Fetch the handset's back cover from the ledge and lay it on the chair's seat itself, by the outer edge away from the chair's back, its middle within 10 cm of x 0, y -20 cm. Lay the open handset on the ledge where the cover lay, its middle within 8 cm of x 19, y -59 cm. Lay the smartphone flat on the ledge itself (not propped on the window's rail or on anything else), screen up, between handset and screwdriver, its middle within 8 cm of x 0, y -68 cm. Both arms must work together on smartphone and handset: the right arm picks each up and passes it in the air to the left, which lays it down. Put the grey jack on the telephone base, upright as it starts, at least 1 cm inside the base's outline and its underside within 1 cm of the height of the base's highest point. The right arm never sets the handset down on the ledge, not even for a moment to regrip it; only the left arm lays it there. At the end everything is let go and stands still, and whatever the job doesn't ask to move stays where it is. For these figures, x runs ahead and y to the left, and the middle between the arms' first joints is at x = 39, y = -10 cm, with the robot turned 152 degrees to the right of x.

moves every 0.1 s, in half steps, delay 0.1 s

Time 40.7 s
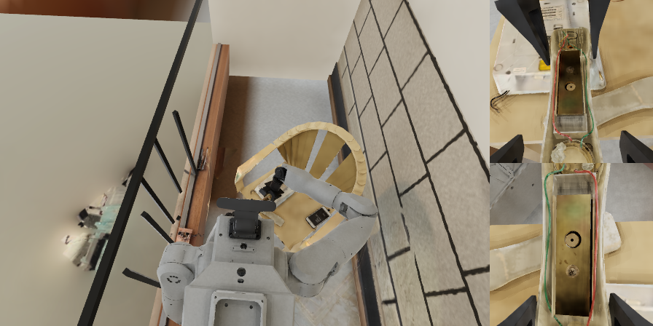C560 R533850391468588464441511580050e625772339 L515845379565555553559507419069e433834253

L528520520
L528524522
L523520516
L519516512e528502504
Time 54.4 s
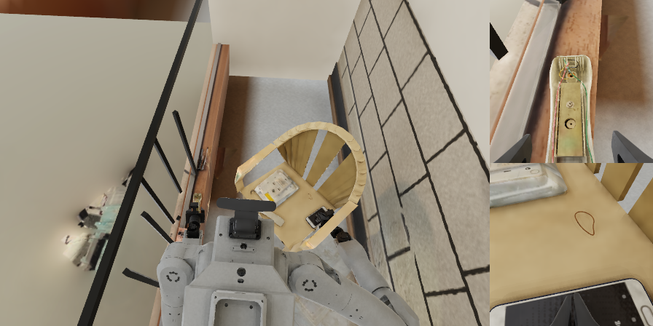C560 R606860374467545583593503536002e636780237 L426867387491555583600508506057e433825233

R525502484498508498500e490500479
R523502488498506498500e491500483
R519502490498506498500e493500487
R513500493e495500490
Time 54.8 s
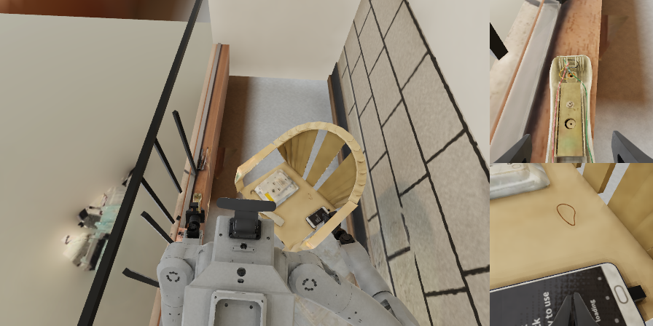C560 R612860372473546584595502530002e634780233 L426867387491555583600508506057e433825233

R507502493e495500492
R502502496e498500496
hold
hold
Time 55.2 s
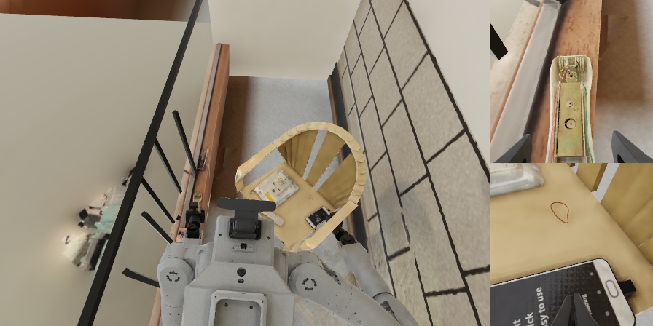C560 R614860372474546585596501529002e633780232 L426867387491555583600508506057e433825233

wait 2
R500502498500504500500e496502496
R504504498500508500500e489510491
R508504497502514500500e481518484
R512506497504522500500e470528476
R516506497504528500500e462534473
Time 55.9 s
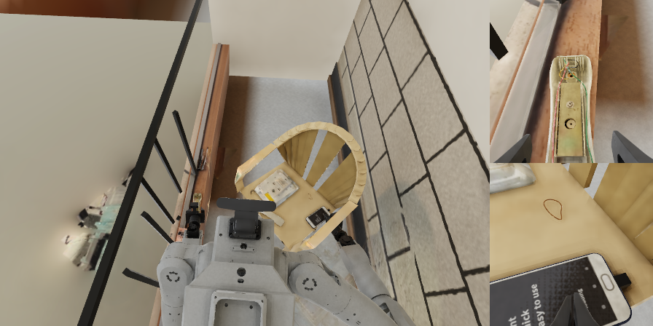C560 R615861371478547586597501524002e632781230 L426867387491555583600508506057e433825233

R516506495504532502500e453540470
R515506493506534501500e447544468
R517508491506536501500e441548469
R517508487504538502500e437548471
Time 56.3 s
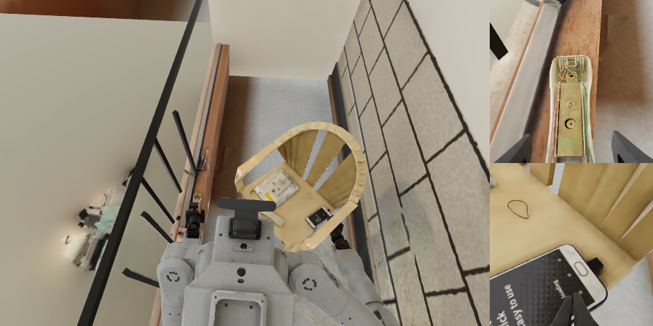C560 R620863369501544590600500500002e622789224 L426867387491555583600508506057e433825233

R513510483504538502500e435546471
R508508481504534502500e438542475
R508508479502532504500e440540479
R508506481502530502500e446534482
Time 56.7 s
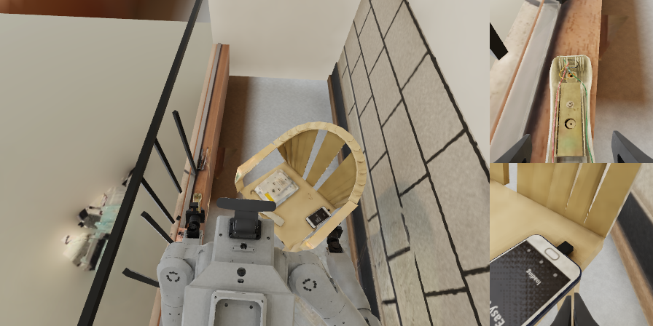C560 R623865365523543587597500475002e611797219 L426867387491555583600508506057e433825233

R505504484502524502500e453528488
R503500490502518502500e465522493
R499500494500512502500e478514496
Re492506501
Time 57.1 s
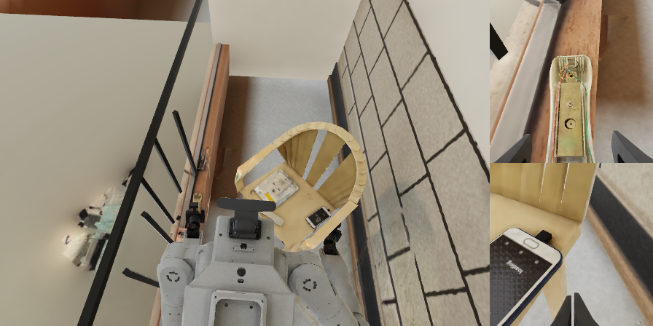C560 R625866362536543583592502460002e603802216 L426867387491555583600508506057e433825233

R500496504
R501496506
R500496504
R500496504
R500496502
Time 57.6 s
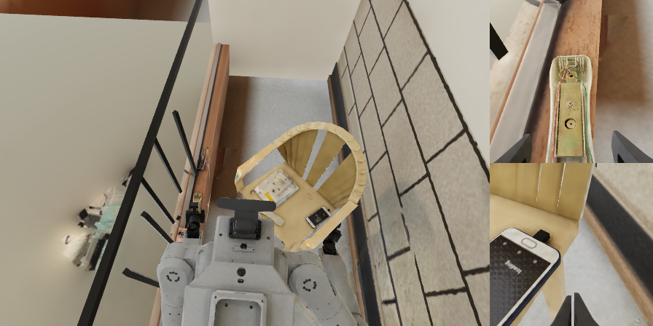C560 R625866362537543582591502458002e602803216 L426867387491555583600508506057e433825233

hold
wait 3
R502502506
R503506512
R503506514
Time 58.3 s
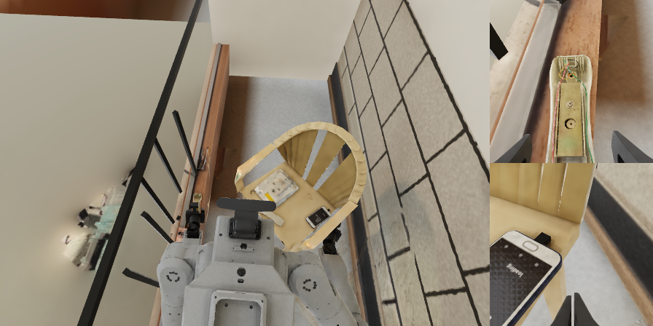C560 R624866363537542583591502459002e602803216 L426867387491555583600508506057e433825233

R503506514
R507510509
R505512510e487516507
R505508512e487516509
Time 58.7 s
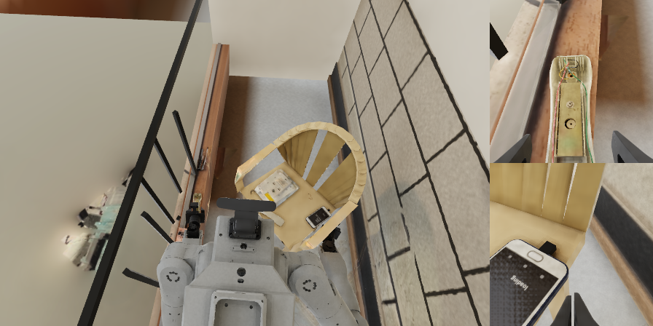C560 R625866366537542583591502459002e602805219 L426867387491555583600508506057e433825233

R503510512
R503510510
R501506510500496500500
R495506512500494500500
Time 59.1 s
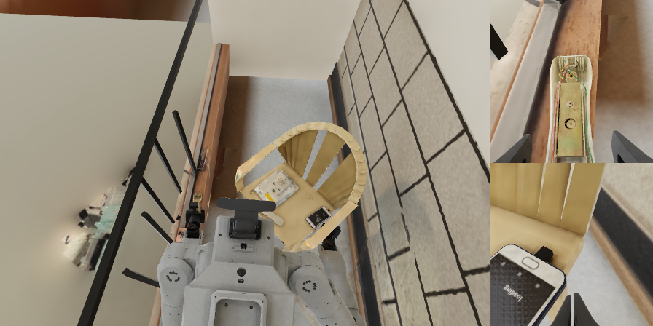C560 R626867368537542583591502458002e601807221 L426867387491555583600508506057e433825233

R495504508
R497502510500494500500
R495502512500492500500
R497504510e497506506
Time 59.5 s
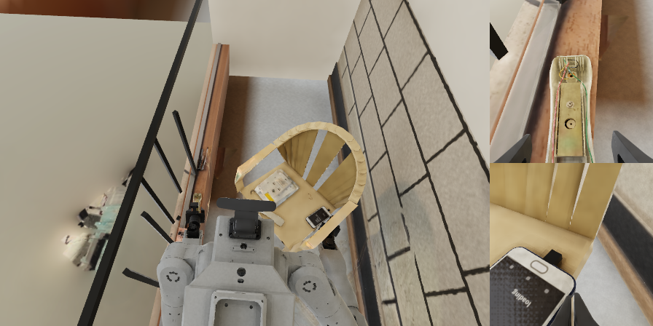C560 R624867370534542584592503461002e602807222 L426867387491555583600508506057e433825233

R497502510498496498500e495508506
R493504511498494500500
R495504508
R497504508500496500500
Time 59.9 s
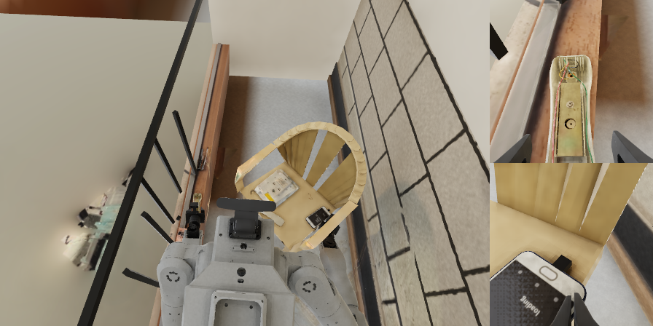C560 R624867372531542585594502465002e602808223 L426867387491555583600508506057e433825233

R495504510500494500500
R495504508
R495502510500492500500
R493504511500490500500
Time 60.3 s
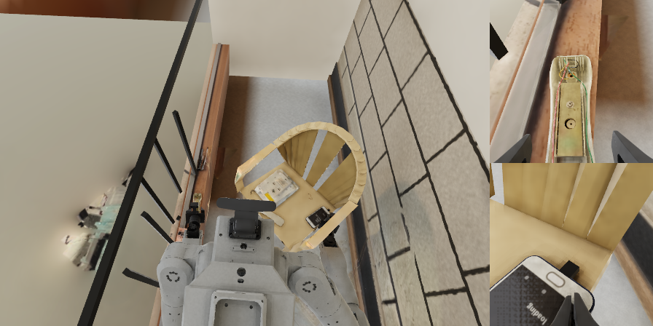C560 R623867374529541586595502468002e603808225 L426867387491555583600508506057e433825233

R493504509498492500500
R495504508498492500500
R491504511500490500500
R493504511500490500500
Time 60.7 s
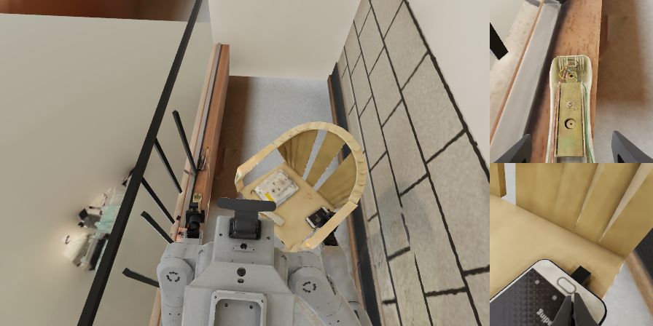C560 R621867376524542588596502472002e605808226 L426867387491555583600508506057e433825233

R500504504
hold
R500504498
R500504498
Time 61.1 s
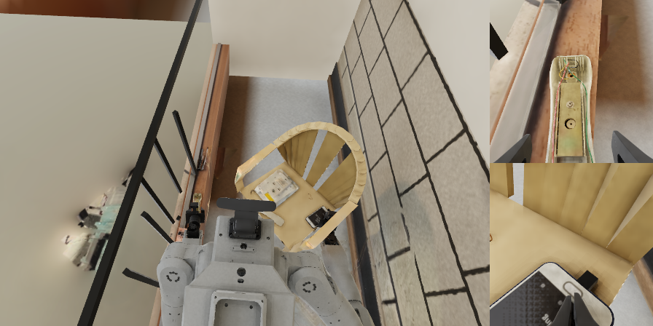C560 R620867378521541589597502476002e607807227 L426867387491555583600508506057e433825233

R500504498
R500504498
hold
hold
R500504498
R500506500
R500508500
R500500500
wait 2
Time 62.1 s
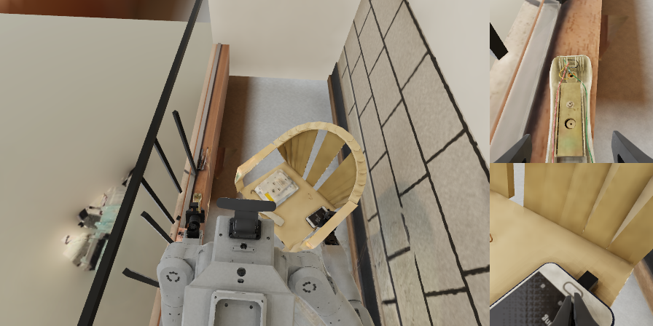C560 R620867378520541589597502477002e607807227 L426867387491555583600508506057e433825233

hold
hold
hold
hold
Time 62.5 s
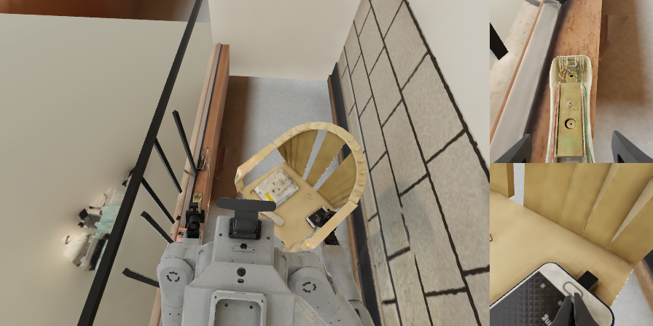C560 R620867378520541589597502477002e607807227 L426867387491555583600508506057e433825233

R500498500
R502494496502502500500
R509492485502508500500
R514492475500514500500
R517502460498520500500
R516504454500522500500
R513510463500520502500
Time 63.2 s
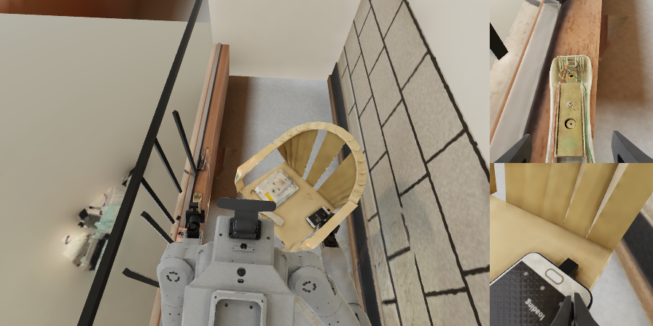C560 R623867373529542586595501468002e604807224 L426867387491555583600508506057e433825233

R511516469500516502500
R507512485502508500500
R504508496
hold
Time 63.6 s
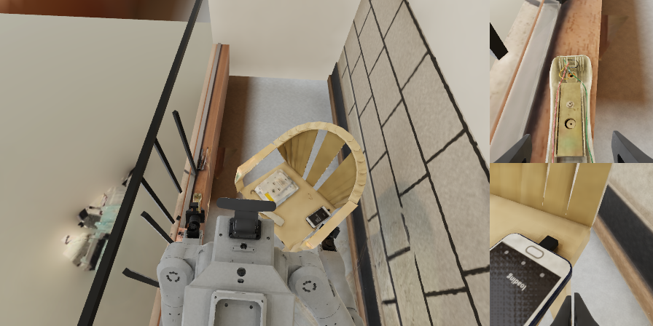C560 R625869368536543583592502460002e599809221 L426867387491555583600508506057e433825233

R504498502e490506501
R504498502e490506499
hold
hold
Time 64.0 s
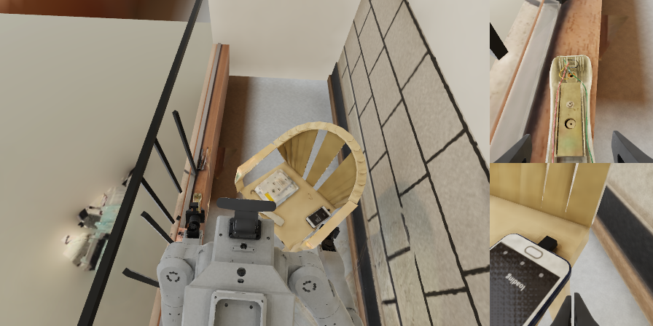C560 R625869368536542583591502459002e598809221 L426867387491555583600508506057e433825233

R502496502
hold
R499498506500498500500
R495498512500496500500
R495498512
R495498512500494500500
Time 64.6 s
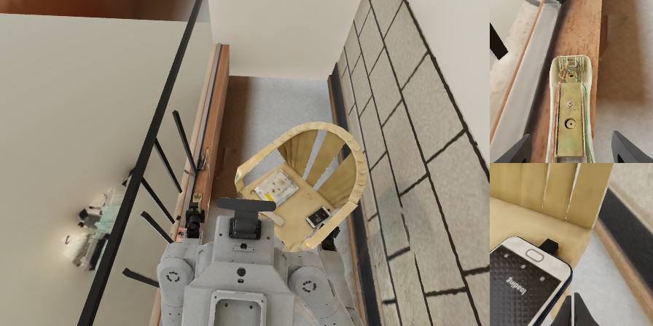C560 R625869369536542583591502460002e598809221 L426867387491555583600508506057e433825233

R493500513500492500500
R497502510
R497502510500496500500
R493500513500494500500
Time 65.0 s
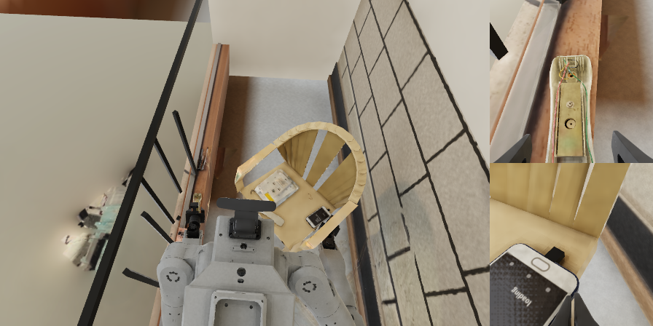C560 R625869371533541585593502463002e600809223 L426867387491555583600508506057e433825233

R493502511
R491502511498494500500
R489504513498494502500
R489504511498494502500e499506506
